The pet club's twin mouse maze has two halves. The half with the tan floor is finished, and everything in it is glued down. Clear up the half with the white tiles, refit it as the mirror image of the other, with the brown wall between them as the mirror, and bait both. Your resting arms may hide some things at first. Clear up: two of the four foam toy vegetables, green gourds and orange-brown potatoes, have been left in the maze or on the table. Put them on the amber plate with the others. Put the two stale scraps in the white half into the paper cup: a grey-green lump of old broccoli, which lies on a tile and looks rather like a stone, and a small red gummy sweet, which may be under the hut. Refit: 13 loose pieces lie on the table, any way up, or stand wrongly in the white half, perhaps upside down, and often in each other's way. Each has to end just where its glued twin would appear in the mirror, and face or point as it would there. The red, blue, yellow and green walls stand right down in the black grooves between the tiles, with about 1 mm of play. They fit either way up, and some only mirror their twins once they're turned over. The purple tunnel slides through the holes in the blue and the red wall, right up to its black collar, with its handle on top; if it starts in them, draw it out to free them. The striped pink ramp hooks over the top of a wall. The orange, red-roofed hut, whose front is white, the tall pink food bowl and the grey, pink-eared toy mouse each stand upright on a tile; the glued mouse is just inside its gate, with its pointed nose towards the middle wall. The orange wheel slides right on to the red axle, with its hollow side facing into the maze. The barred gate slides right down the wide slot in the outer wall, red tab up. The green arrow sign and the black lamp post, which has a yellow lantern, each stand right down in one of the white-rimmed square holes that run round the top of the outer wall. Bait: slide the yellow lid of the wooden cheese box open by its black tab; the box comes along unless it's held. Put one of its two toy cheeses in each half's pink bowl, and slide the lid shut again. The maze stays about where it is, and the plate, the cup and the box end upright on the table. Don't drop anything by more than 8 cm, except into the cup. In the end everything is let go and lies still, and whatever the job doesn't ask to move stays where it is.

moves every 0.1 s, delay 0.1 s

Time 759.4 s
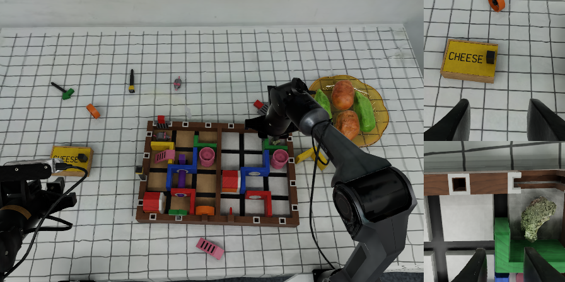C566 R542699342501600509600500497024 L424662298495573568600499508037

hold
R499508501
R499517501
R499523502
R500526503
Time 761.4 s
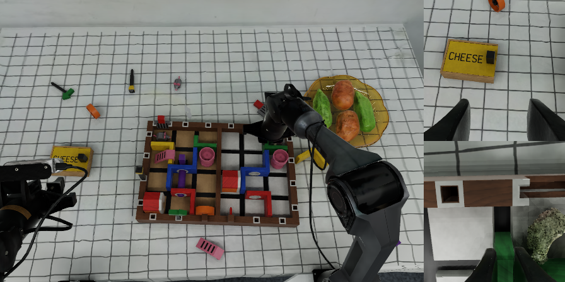C566 R541707343501600509600499497012 L424662298495573568600499508037

hold
R499491500 L515497505501503493491
R499482499 L531495509502505486491
R500475499 L552490513503508476495
R500469500 L566485516503509469500
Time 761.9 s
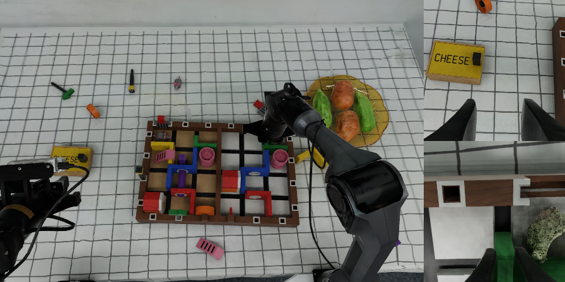C566 R541704343502600508600498497012 L434660300511571570599484501029

R500463500503500501490 L572480513501509464500
R500460500504499501490 L574477509499508462500
R500449496506503505490 L572475503496507462500
R499441493507506508490 L571473500493506462500
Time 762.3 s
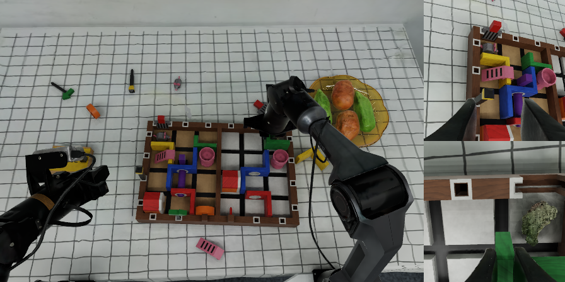C566 R541693343500599511600500497012 L457654303544559567584446492029

R498445482504516514490 L566472496490505463500
R498455474501525519490 L564471494488504463500
R496466468497531523490 L559471490485504464500
R495473464494533524490 L556471489482503465500
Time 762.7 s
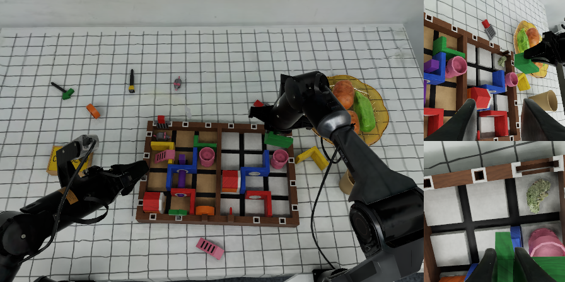C566 R540680336484598513594519471012 L478645300569544558555417497029

R493475465492533524490 L552472487479503467500
R492475465491533524490 L549474486477502468500
R491474467491532524490 L545477485475501470500
R490475467490532525490 L542479485474501472500
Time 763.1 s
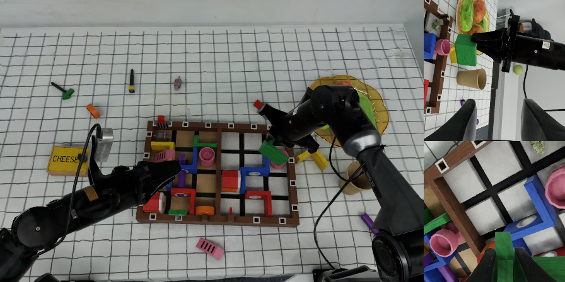C566 R538673326465593513570535438012 L493637295584528547523404518029

R489475468489531525490 L534484488477501478500
R489475469489531526490 L526488490481500484500
R488474471488530526490 L516493495488500491500
R488473472488529526490 L509497498494500496500
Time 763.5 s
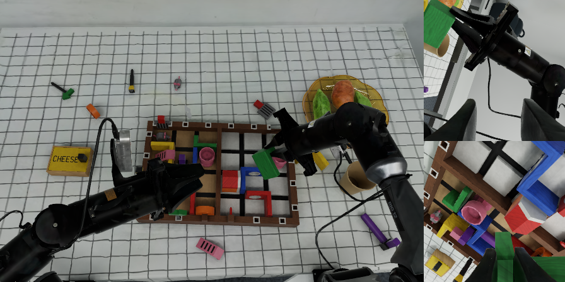C566 R535667318449584516539539417012 L501634293588523543507407535029

R488473473487528527490 L505498500
R488473473487528528490 L504498500
R488474474486527528490 L504499500
R488473476486526529490 L504499500
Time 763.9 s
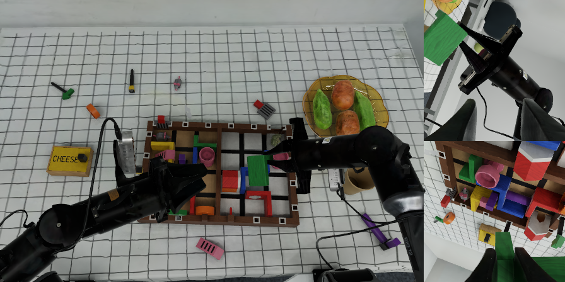C566 R531659310431568524495529404012 L501634293588522543506407536029

R489473478485525530490 L503499499
R490473479485524531490 L502499499
R490473480485522532490
R490473481485521532490
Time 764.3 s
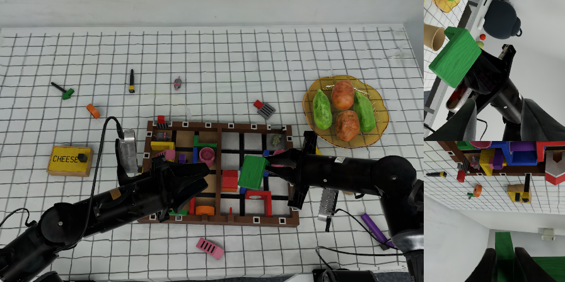C566 R529653305422552534466509406012 L502633293588522542506407537029

R490473483485519533490
R490474485485518534490
R484479496488515531490
R477484506490513527490
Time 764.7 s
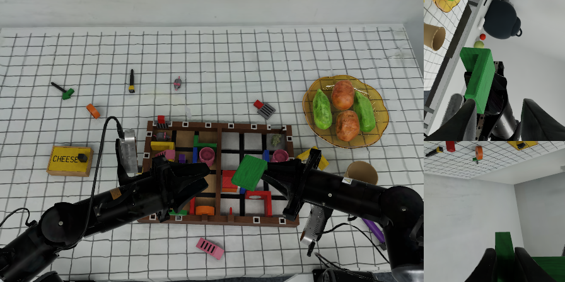C566 R524645300414528542451476416012 L502633293588522542505407537029

R475492511494509516490
R477501513496506508490
R486503509498504503490
R494503505499503502490
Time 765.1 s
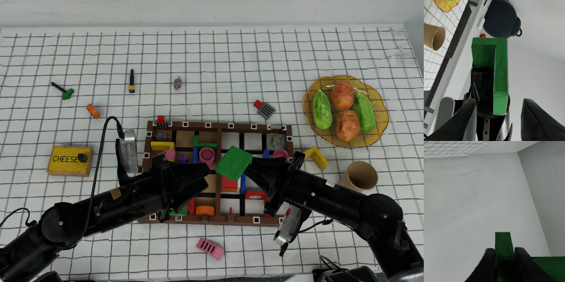C566 R517645303414522547448468421012 L502634293588522542506407537029

hold
hold
hold
hold
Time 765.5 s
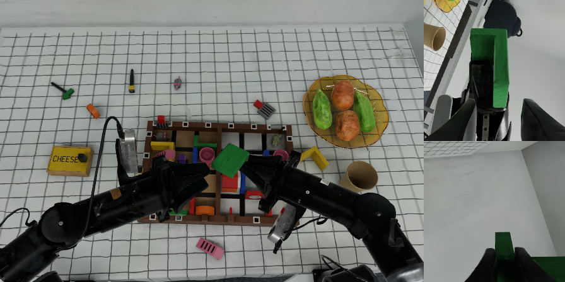C566 R517645304415522548447467422012 L502634293588522542506407537029

hold
hold
R500498499
hold
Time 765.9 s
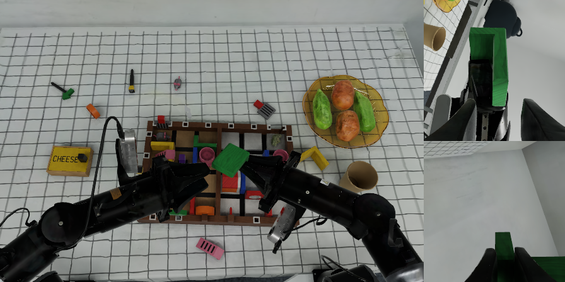C566 R517645304415522548447466422012 L502634293588522542506407537029

hold
L509502506501501500500
L519503511502502501500
L525503513
L527504513
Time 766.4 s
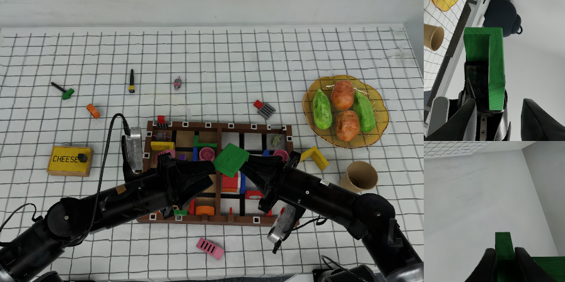C566 R517645304415522548447466422012 L508635296589523540508407535029

L517503510
L507500507
L501499504
L500499503
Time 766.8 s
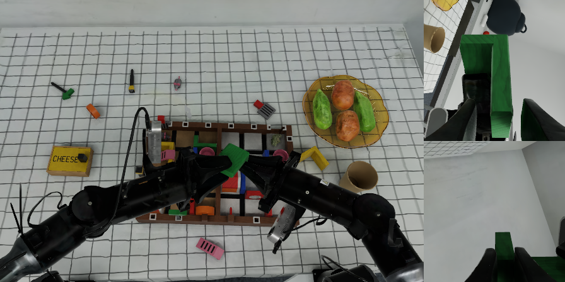C566 R517645304415522548447466422012 L511636297589523540508407535029

L499499502500498499472
L499499502500498499472
L499499502500499500485
L499499501501499500489
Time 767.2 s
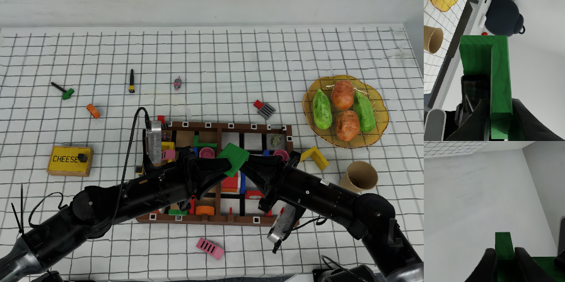C566 R517645304415522548447466422012 L511636297589522541507407535012

L499499501501499500489
L499500501501499500489
hold
hold
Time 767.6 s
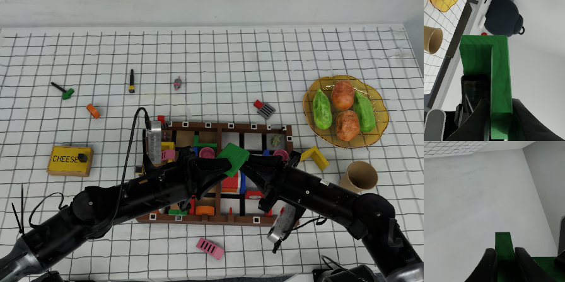C566 R517645304415522548447467422012 L511636298588522541507407535012

hold
hold
R500500499500499500514
R500500499500499500512
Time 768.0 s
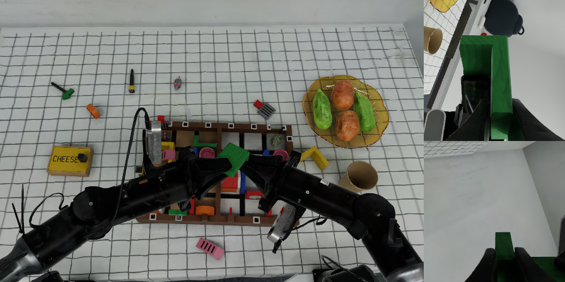C566 R517645304415522548447467422018 L511636298588522542507406534012

R500500499500499500509
hold
L501499497
L501499497
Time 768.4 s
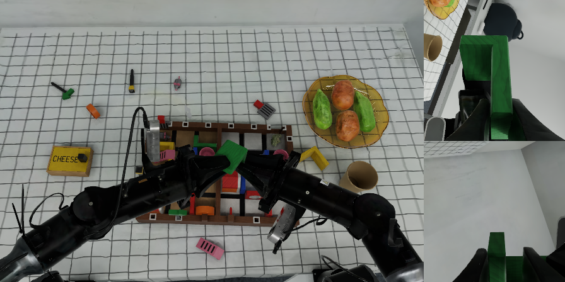C566 R517645303415522548448467422022 L511636299587522543507406534012

R510498494 L501499497
R520495488 L501499497
R516497489
R507500490
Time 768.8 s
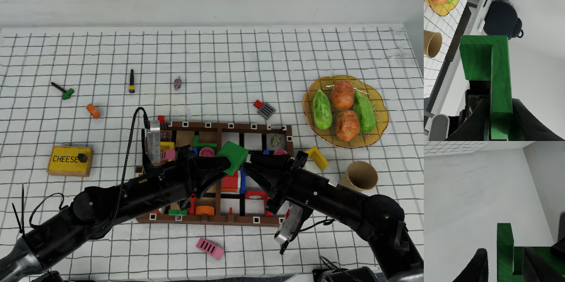C566 R521643302415521548448468421022 L511636298588522542507407535012

R502502495
R501502498
R501502500
R501502500
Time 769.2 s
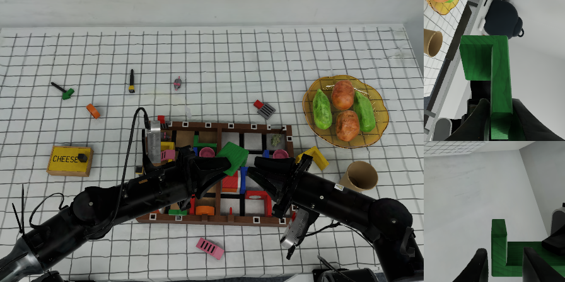C566 R522644301414522547448467421022 L511636298588522542507407535012

R501502500
hold
hold
hold
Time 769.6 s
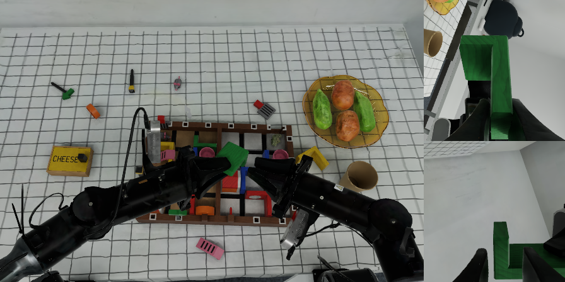C566 R522644301415522547448466421022 L511636298588522542507407535012

hold
R502502500505499494500
R504504501511498488500
R508507502519496481500
R511507504525495475500
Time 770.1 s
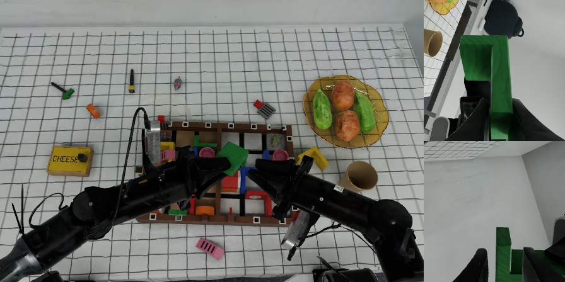C566 R523646301416526547447476419022 L511636298588522542507407535012

R513506505528493472500
R514506505528492471500
R515507505527492470500
R516507504527491469500
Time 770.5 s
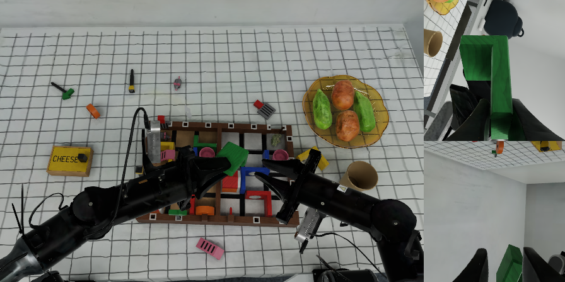C566 R528650302422538550454520414022 L511636298588522542507407535012

R518506505526490469500 L506516499504501507490
R519505506526490468500 L511532498508502513490
R520505506525489468500 L517553495515504522490
R521505506524489467500 L520570495519505529490
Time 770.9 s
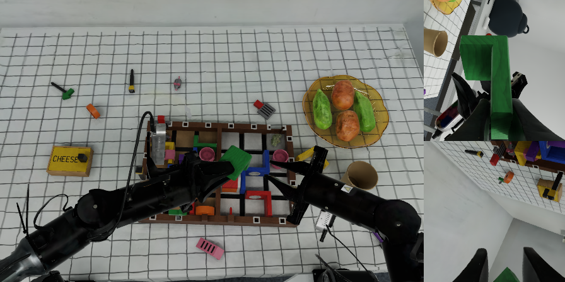C566 R533653303430548553472551418022 L514641296587527541517405527012

R524505506524488466500 L520575491522507531490
R525504506523488466500 L517573488524508531490
R526503505521487465500 L514567485526510529490
R527502505520487465500 L512563483527511527490
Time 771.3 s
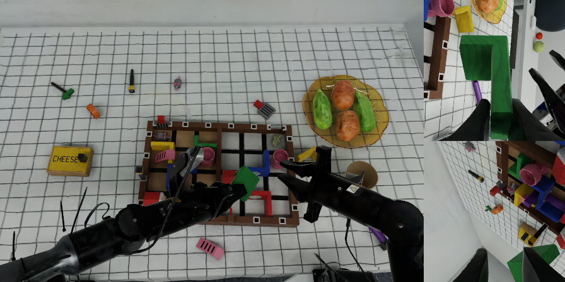C566 R540656304441558556504572431022 L521663291579546540550414501012

R529501505519486464500 L510557482529513524490
R530501505518486464500 L509552480530515522490
R531499505517485463500 L508546479531516521490
R532498504516485463500 L507542478531517520490
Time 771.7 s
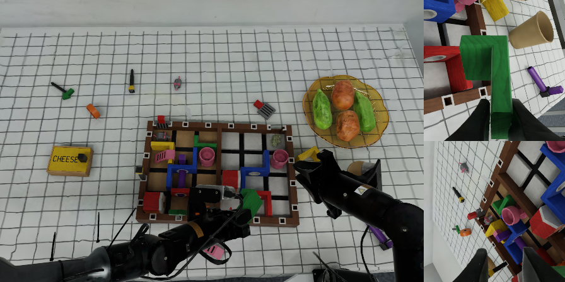C566 R549658305455566561541575448022 L524680284573554542567434467012

R533498503514485462500 L507538477532518519490
R534497503512485462500 L506536476533519518490
R535495502511484462500 L506533474533520516490
R536494502510484462500 L506531472534520515490
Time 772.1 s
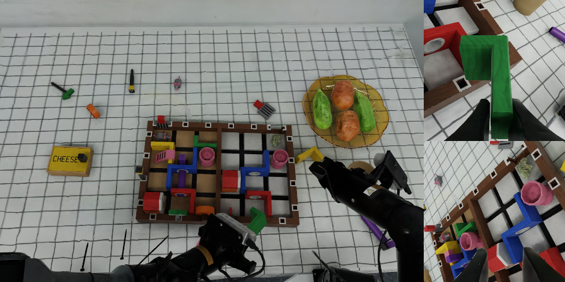C566 R561659306474572564577555468022 L527692274572554543565468431012

R537492500508484461500 L510534475531520512490
R537491499506484461500 L514539479529519510490
R538490498504485461500 L515540491519512506490
R538491497503485461500 L515538500511506503490
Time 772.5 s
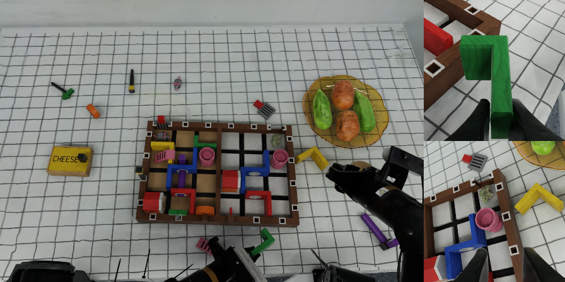C566 R572658305493576565596522485022 L531705268574552543552496415012

R529501498502489471500 L510524504504502500490
R520510500502492480500 L506510504
R511509502502496489500 L503501504
R506503504503497493500 L501500504502499498490
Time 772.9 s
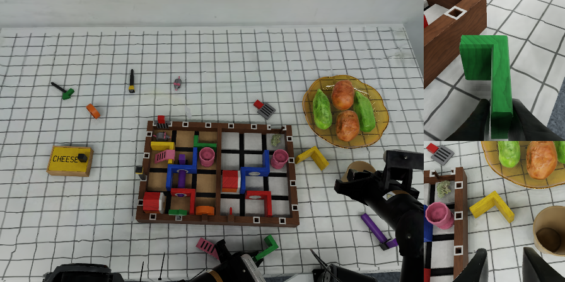C566 R578662303502577564600503493022 L533709268575552542550498413012

R504497505503498496500 L500500504
R503495505503498496500 L500501504
R503495505503499497500 L500501503
R503495505503499497500 L499501502
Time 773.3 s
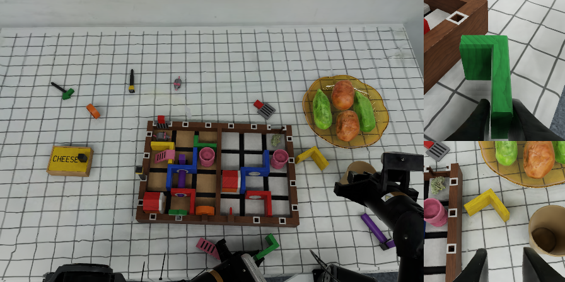C566 R578661304503576565600501493022 L533709268575550543551498414012

R502496504503499498500
R501497502
hold
hold
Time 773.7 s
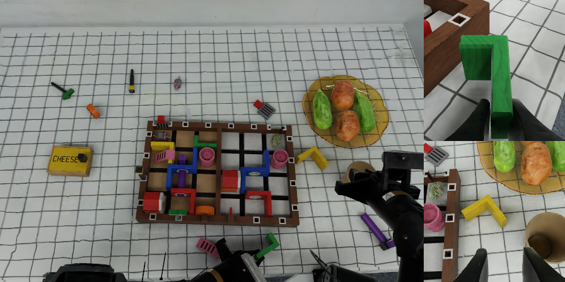C566 R579661305504575566600499495022 L533709269575550543551498414012

hold
hold
L498506500500499500490
L497511500501498500490
L498515500
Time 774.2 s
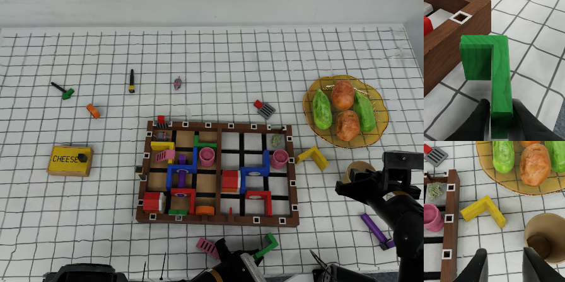C566 R579661304504574567600499495022 L533710269574550545552499415012

L499515499
L500509497
L501504496
L501500496500501499514
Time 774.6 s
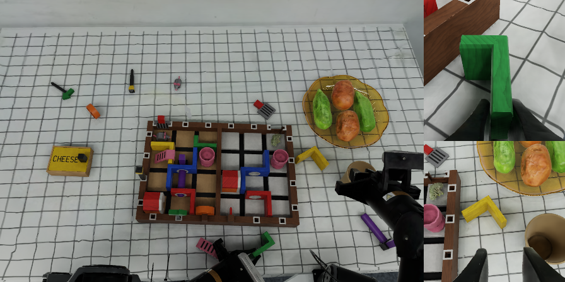C566 R579661305504574567600499495022 L532714270573550546554499416012

L501499497500501499513
L501500497500501500511
L500501497
L500501497
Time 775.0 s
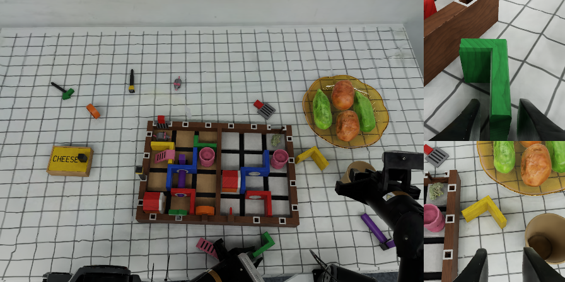C566 R579661305504574567600500495022 L532714270574549546553499415024

L500501498
hold
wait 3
R493506501497493498500 L490495494
R485512501494486496500 L481488489
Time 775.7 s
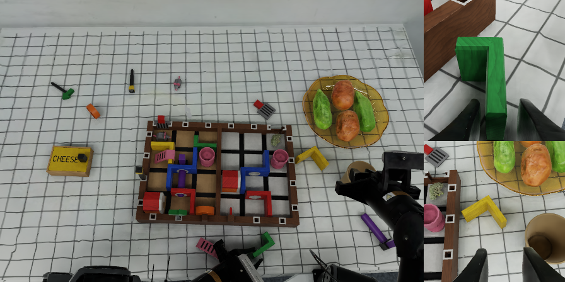C566 R579661304504574567600499495022 L532714269574550545552500415024

R475520500491475493500 L475469488499499499500
R469527499489469491500 L474451492498498498500
R466531496488464490500 L480444518491495496500
R464531493488463490500 L485446542484492495500
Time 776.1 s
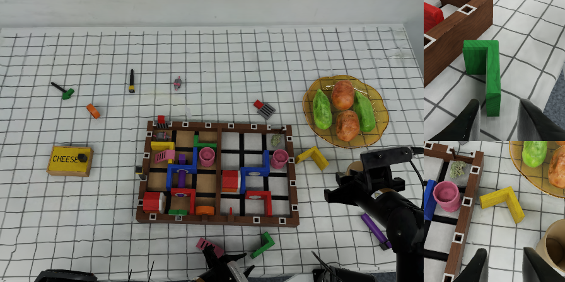C566 R569668304490581558594489531022 L524699268574550544554494416024

R465530490489462490500 L483452559483490494500
R465529487489462490500 L480453563485490494500
R466529483489462491500 L473454560489491494500
R466529480489462491500 L466454559491491496500
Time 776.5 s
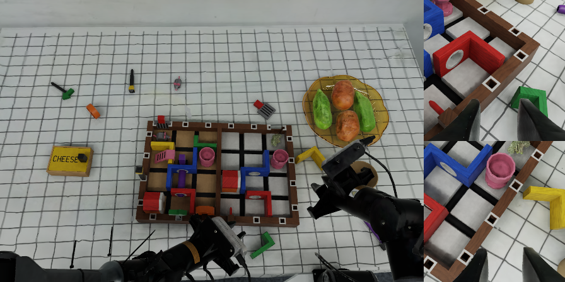C566 R559675301479586546575484564022 L517687285572553544562479424024

R468528477490461491500 L456457554494490498500
R470527475490461492500 L448460551496489500500
R472526472491461492500 L440464545498487502500
R474526470491461492500 L435466541498487503500
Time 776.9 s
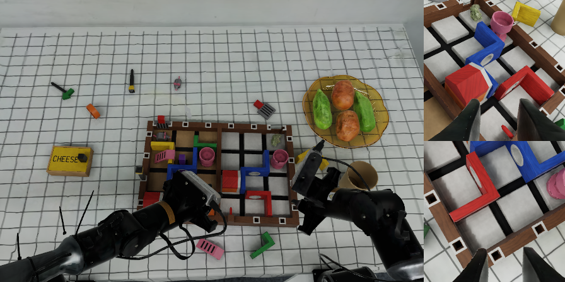C566 R549683294472592529540484590022 L501675302565556551572475435024

R476525467491461493500 L431469532499486504500
R478525466491461493500 L428471525499485505500
R481524464491460494500 L423474518499482507500
R483523462491460494500 L420477513498480509500
